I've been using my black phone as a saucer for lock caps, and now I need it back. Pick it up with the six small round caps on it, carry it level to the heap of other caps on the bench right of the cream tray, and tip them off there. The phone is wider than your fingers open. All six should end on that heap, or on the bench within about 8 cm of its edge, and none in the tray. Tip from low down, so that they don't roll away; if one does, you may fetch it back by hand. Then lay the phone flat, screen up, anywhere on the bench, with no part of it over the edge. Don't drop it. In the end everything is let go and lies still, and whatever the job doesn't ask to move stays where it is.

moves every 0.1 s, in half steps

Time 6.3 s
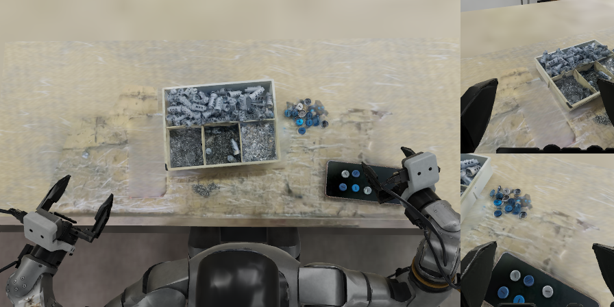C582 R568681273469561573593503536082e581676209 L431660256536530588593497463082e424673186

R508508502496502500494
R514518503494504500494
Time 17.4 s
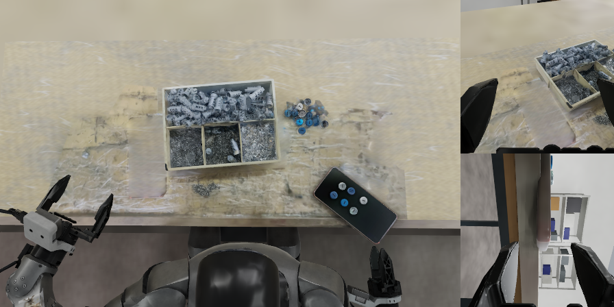C582 R576714224488502599500400502044e553682170 L431660256536530588593497463082e424673186

R491500486506496498500
R493502486
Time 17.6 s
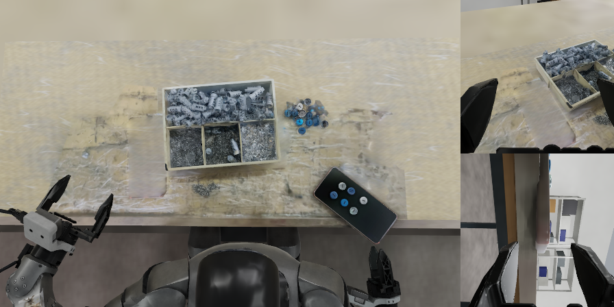C582 R576715224487499599499400499044e553683171 L431660256536530588593497463082e424673186

R497502488
R500500490
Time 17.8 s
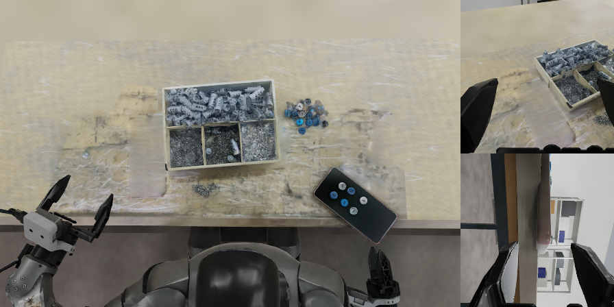C582 R575715223486499599499400499044e553683171 L431660256536530588593497463082e424673186

R500498492
R498498492
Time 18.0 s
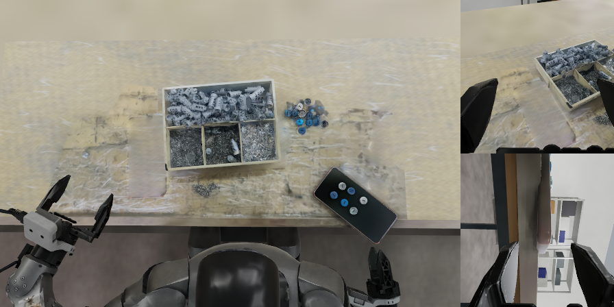C582 R575715223486500599499400499044e553683171 L431660256536530588593497463082e424673186

R500498492
R500498496
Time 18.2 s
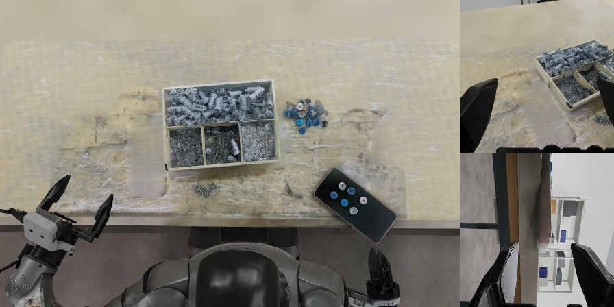C582 R575715223487500599499400500044e553683170 L431660256536530588593497463082e424673186

hold
hold
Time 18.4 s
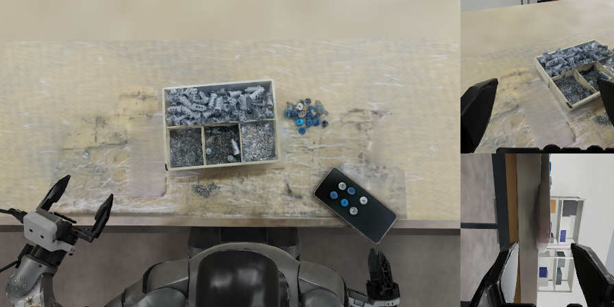C582 R575715222487500599500400500044e553682170 L431660256536530588593497463082e424673186

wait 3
R498500508500498500500
R497500514500494500500
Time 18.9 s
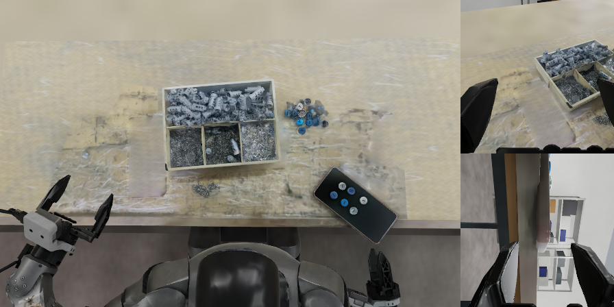C582 R575715223487500599500400500044e553682170 L431660256536530588593497463082e424673186

R495500532498484500500
R492500548500478500500
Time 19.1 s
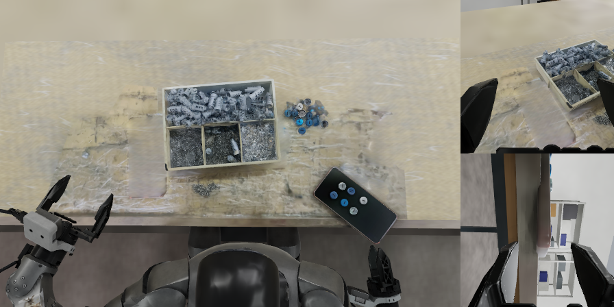C582 R575715226482500598499400500044e555683171 L431660256536530588593497463082e424673186

R490502550500478502495
R490502542500482502495e533500521
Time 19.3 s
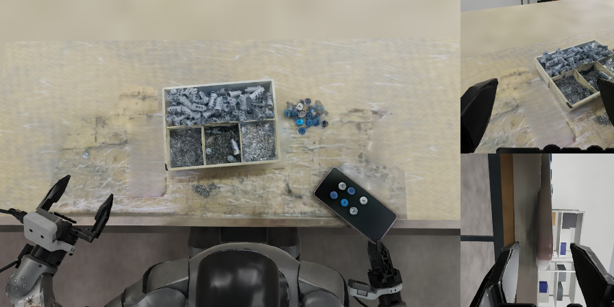C582 R574715230476500597500400500042e558683173 L431660256536530588593497463082e424673186

R493500530500486500495e527494515
R495500520500492500500
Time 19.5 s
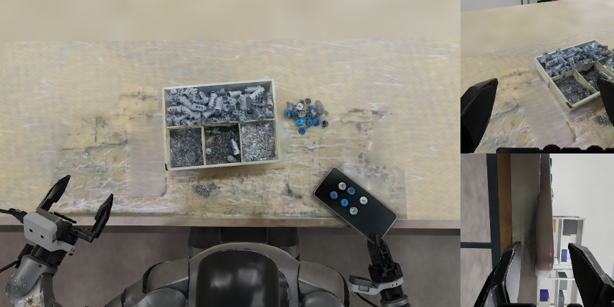C582 R574715232472500596500400500039e560683175 L431660256536530588593497463082e424673186

R498502510500498500491
R498500506500498500491
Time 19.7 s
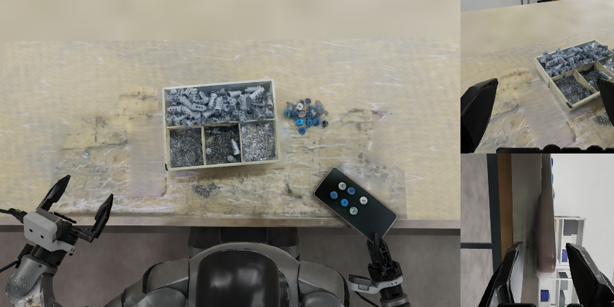C582 R574715232472501596500400501034e560683175 L431660256536530588593497463082e424673186

R498500506502498500495
R498500506
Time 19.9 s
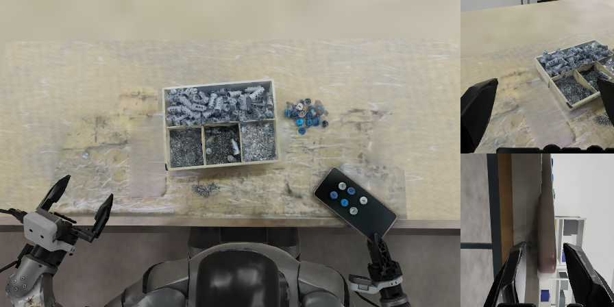C582 R573715232472500596500400500031e560683175 L431660256536530588593497463082e424673186

R500500506
hold
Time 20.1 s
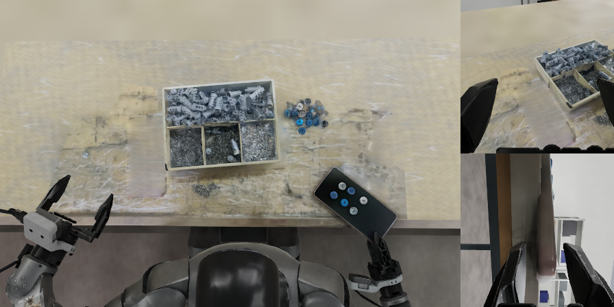C582 R573715233471500596500400500031e560683175 L431660256536530588593497463082e424673186

R500500500500498500469
R500500500498500500469
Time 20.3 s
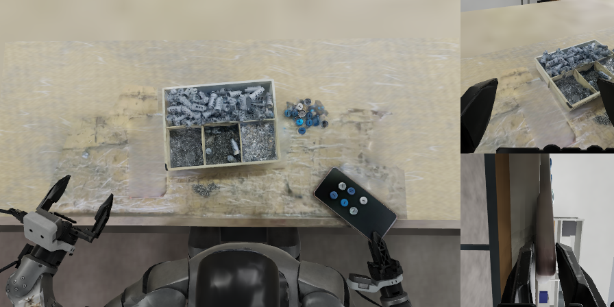C582 R573715233471499596500400500015e561683175 L431660256536530588593497463082e424673186

R500502500498500500483
R500500500500500500488
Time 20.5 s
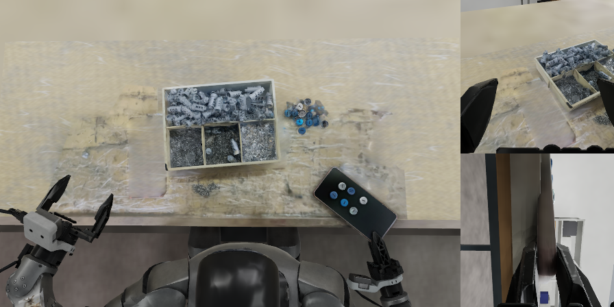C582 R573715233471500596501400500013e561683175 L431660256536530588593497463082e424673186

R500500500500500498488
R500500500500500498488
R500494500
R500488500
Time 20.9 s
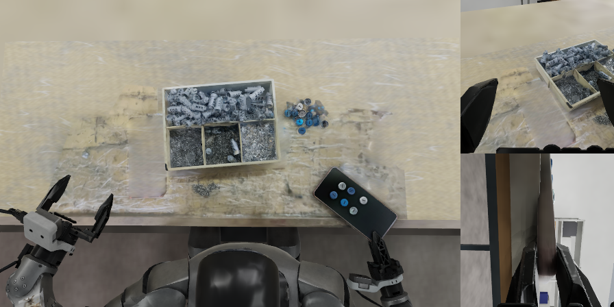C582 R573714233471500596500400500013e560683175 L431660256536530588593497463082e424673186

R500470502
R500454506
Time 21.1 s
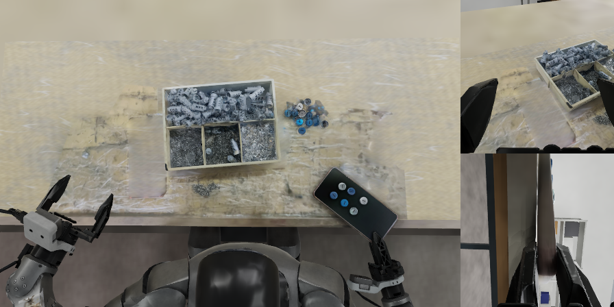C582 R573713233471503596499400503013e560681174 L431660256536530588593497463082e424673186

R503436512
R503424522508500504490
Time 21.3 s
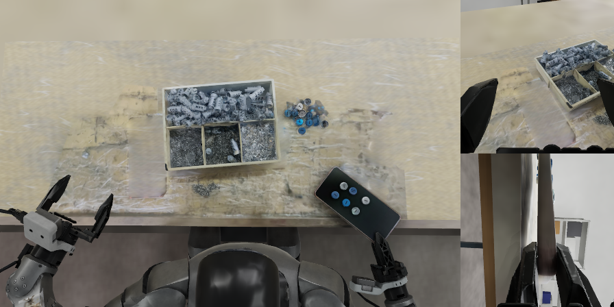C582 R574709233471505596499400504013e560678173 L431660256536530588593497463082e424673186

R503434522508500504490
R501448518510500504490
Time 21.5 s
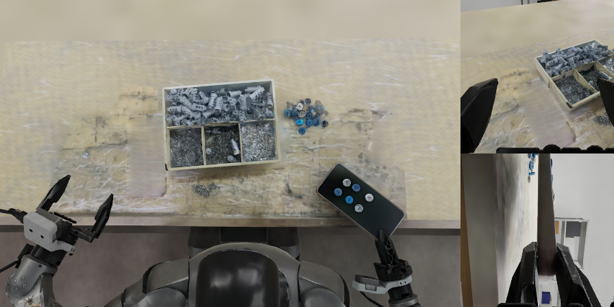C582 R574705235471504596499400504013e560676172 L431660256536530588593497463082e424673186

R503466512508500502490
R502476506508500502490
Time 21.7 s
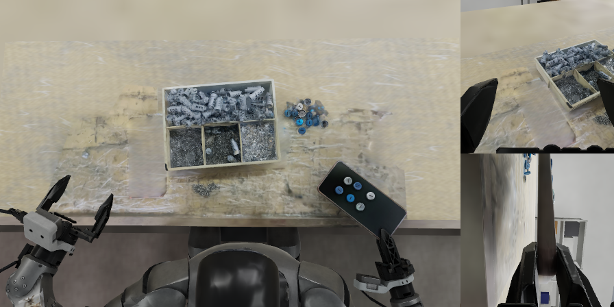C582 R574703235471504596499400503013e560675172 L431660256536530588593497463082e424673186

R502482504506500502490
R500484502508500502490
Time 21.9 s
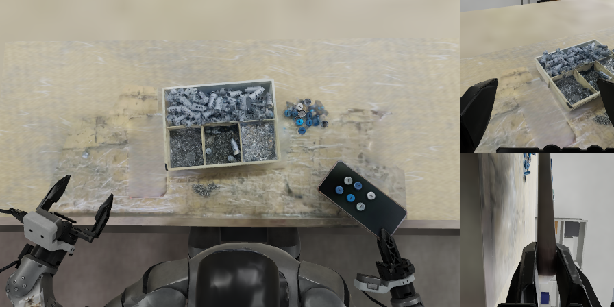C582 R574703235471504596499400504013e560675172 L431660256536530588593497463082e424673186

R500486504508500502490
R500486504508500502490
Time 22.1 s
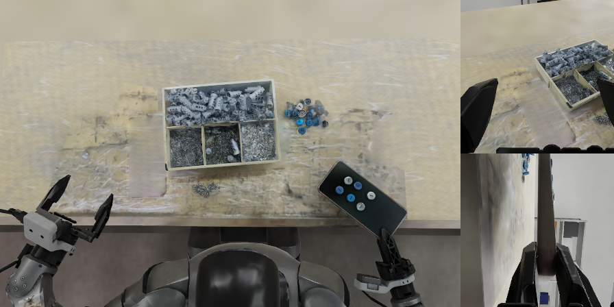C582 R574702236471503596499400503013e560675172 L431660256536530588593497463082e424673186

R500488502
R500490502
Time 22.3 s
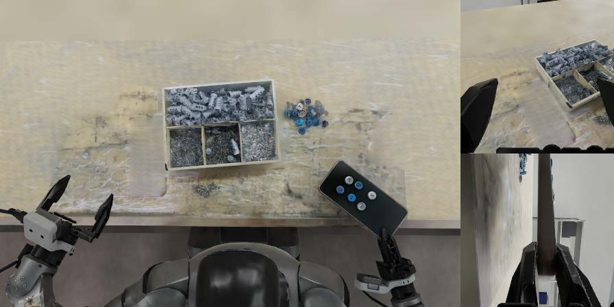C582 R574701236471501596500400501013e560675172 L431660256536530588593497463082e424673186

R500494502
hold
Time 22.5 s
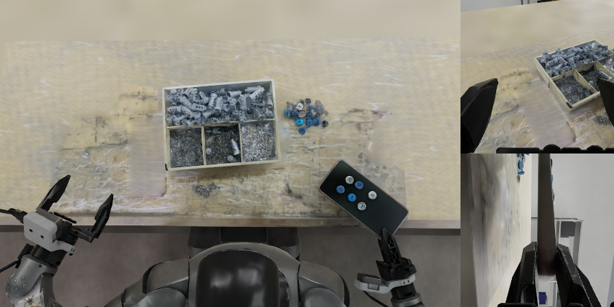C582 R574701236471500596500400500013e560675172 L431660256536530588593497463082e424673186

hold
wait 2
R500502506500502500490
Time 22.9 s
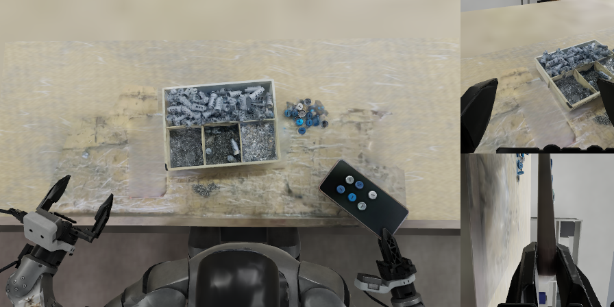C582 R574701236471500596500400500013e560675172 L431660256536530588593497463082e424673186

R503502514
R503504530498508500490
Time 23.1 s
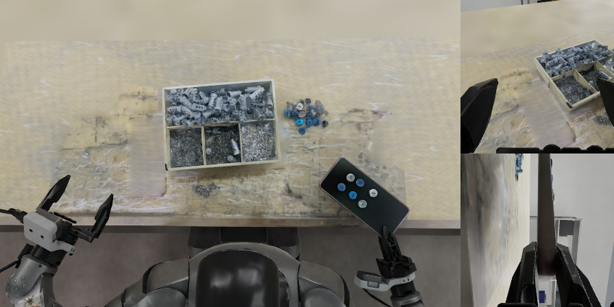C582 R574701238472500596500400500013e560676172 L431660256536530588593497463082e424673186

R504506544498510500490
R502504554496512498490
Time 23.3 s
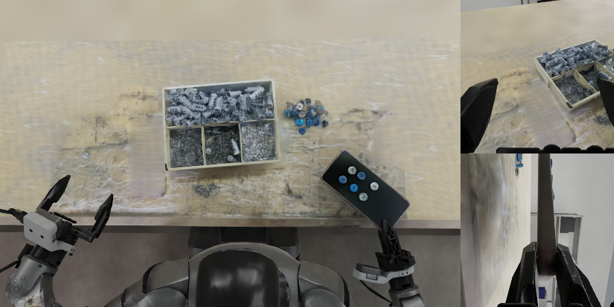C582 R574701242475501597499400500013e560677173 L431660256536530588593497463082e424673186

R501506558494512496490
R498506550492510492490
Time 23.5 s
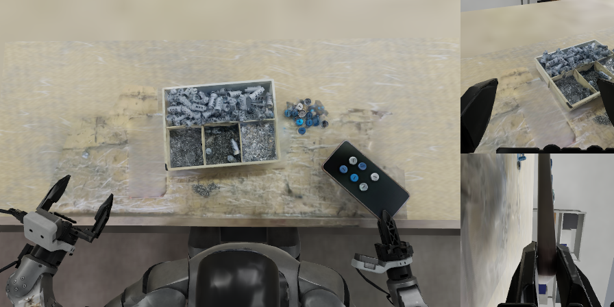C582 R575702247478503598498400502013e561678173 L431660256536530588593497463082e424673186

R496506542489508488490
R493504528485504485490
